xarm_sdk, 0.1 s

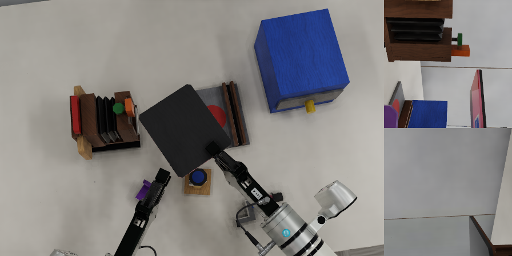R 325 -35 164, 83 56 0, 0 0 -100, 7. L 289 55 164, 83 -55 -1, 1 0 100, 29. Camera 168 24 921, 26 -4 -97, -14 -99 0
right.set_servo_cartesian([325.0, -34.9, 164.5, -90.1, -0.3, -56.2])
right.set_gripper_position(98)
left.set_servo_cartesian([288.6, 54.6, 163.5, 90.3, 0.3, 56.3])
left.set_gripper_position(408)

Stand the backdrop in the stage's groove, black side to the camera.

right.set_servo_cartesian([325.1, -35.1, 164.6, -90.1, -0.2, -56.3])
right.set_gripper_position(0)
left.set_servo_cartesian([301.4, 44.8, 163.3, 89.8, 0.5, 56.3])
left.set_gripper_position(404)
